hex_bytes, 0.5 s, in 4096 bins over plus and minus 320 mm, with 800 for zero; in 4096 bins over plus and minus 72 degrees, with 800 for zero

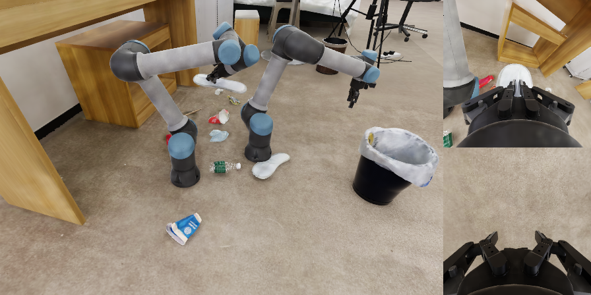R 767 703 1287, -3 100 -1, -30 -2 -95, 85. L -56 471 1128, -61 55 57, 41 -40 82, 10. Camera 885, 0 63 78, 100 0 0

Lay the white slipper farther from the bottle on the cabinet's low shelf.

8008008008008008000037B49398C5905849787FFF
